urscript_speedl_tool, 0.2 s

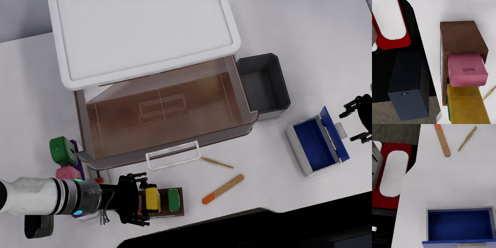R 358 826 234, -31 95 -11, -33 0 94, 49. L -74 800 75, 65 76 5, -9 2 100, 44. Camera 978, 0 96 28, 100 0 0

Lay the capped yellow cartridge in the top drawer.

speedl(in_tool([0.000, 0.000, 0.000, 0.00, 0.00, 0.00]), a=5) # right
rq_move(51) # right
speedl(in_tool([-0.044, -0.002, -0.044, 0.00, 0.00, 0.00]), a=5) # left
rq_move(255) # left
